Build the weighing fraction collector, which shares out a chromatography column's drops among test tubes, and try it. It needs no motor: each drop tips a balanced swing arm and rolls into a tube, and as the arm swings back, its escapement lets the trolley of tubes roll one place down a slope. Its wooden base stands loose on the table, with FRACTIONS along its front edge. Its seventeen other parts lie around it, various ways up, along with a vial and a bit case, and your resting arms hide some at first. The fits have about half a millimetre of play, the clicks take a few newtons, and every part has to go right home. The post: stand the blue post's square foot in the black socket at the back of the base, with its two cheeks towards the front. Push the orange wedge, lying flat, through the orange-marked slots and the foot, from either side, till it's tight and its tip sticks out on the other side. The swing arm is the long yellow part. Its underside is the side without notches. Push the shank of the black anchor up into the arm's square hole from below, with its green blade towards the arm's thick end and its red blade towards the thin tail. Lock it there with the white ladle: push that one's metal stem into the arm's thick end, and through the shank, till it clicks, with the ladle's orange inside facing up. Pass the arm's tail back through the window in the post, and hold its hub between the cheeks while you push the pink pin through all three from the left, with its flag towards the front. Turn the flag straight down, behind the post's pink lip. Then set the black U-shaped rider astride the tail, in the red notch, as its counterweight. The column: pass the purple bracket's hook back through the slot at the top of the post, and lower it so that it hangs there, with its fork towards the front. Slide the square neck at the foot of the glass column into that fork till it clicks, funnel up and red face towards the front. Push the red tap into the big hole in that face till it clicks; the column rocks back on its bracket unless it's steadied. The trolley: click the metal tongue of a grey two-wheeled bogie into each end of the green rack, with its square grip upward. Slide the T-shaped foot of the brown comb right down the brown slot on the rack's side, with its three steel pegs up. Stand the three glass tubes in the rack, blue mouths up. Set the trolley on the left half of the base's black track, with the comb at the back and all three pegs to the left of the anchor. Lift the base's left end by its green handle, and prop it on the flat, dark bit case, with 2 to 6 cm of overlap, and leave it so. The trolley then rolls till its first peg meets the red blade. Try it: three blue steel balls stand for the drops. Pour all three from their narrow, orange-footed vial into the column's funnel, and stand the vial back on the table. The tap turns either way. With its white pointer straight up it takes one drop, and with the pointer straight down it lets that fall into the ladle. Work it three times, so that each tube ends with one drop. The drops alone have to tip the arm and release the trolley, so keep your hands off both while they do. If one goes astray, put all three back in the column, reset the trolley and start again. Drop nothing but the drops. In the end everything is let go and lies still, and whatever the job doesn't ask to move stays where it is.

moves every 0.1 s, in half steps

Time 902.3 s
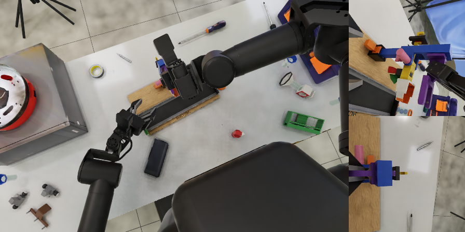C579 R496679326477587544588499548008e588600313 L476697302547541578586499449059e442649177

R496498505
R494498504
R496498505
R497498503
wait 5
R500500500498500499493
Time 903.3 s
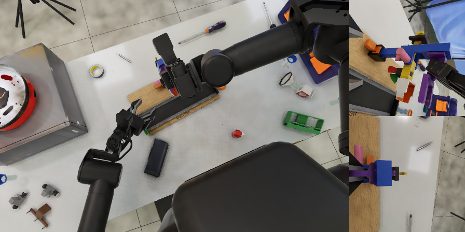C579 R495679326477587544587499548008e588599313 L476697302547541578586499449059e442649177

R503500499498502499493
R502502501
hold
R502504501
R502506501
R503508499
R503510499
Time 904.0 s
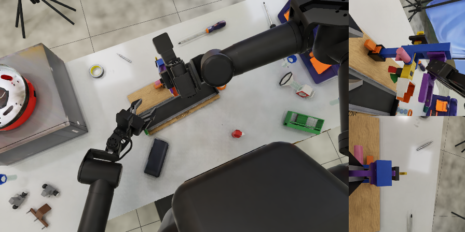C579 R495679326477587544588499548008e588600313 L476697302547541578586499449059e442649177

R503510499
R503512499
R503512499
R504512500
R504512500
